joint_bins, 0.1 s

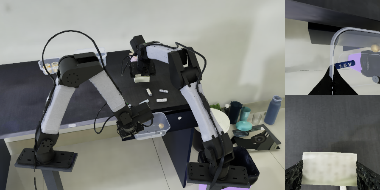R joints 35 142 126 -42 12 17, 512 14 77, 53 13 -84, 25 -97 1, 74. L joints -64 117 51 -6 -34 -83, 244 26 -41, 60 1 -80, 34 -91 24, 1. Camera -644 -117 819, 80 9 -60, 11 -99 0

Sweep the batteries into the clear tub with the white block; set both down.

128 129 129 127 128 129 149 128 128 128 128 128 128 0
